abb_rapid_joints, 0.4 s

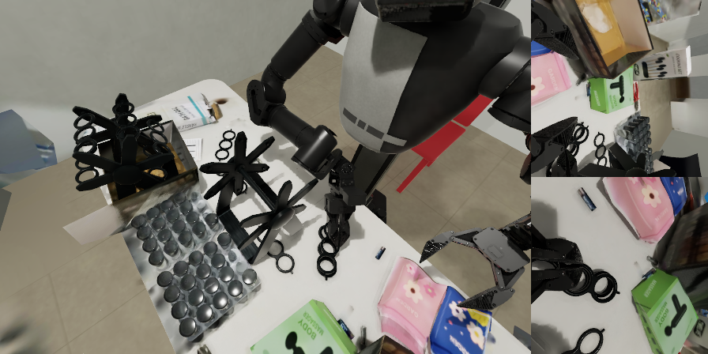R joints 146 -155 -100 -118 -67 45 -48, 266 131 45, 40 51 -76, 78 -63 -1, 4. L joints 56 8 49 -161 27 49 -33, 273 337 229, 79 -21 -57, -28 -96 -3, 92. Camera 612 163 786, -39 -42 -82, -73 68 0
T_ROB_R: MoveAbsJ [146.4,-154.9,-99.7,-117.6,-67.2,44.7,-47.6], vmax, fine, tool0;
T_ROB_R: g_MoveTo 3.7;
T_ROB_L: MoveAbsJ [55.9,7.9,49.1,-161.3,26.9,48.6,-33.1], vmax, fine, tool0;
T_ROB_L: g_MoveTo 92.4;

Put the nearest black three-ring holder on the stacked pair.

T_ROB_R: MoveAbsJ [146.8,-155.6,-99.1,-114.6,-65.3,43.1,-45.8], vmax, fine, tool0;
T_ROB_R: g_MoveTo 0.0;
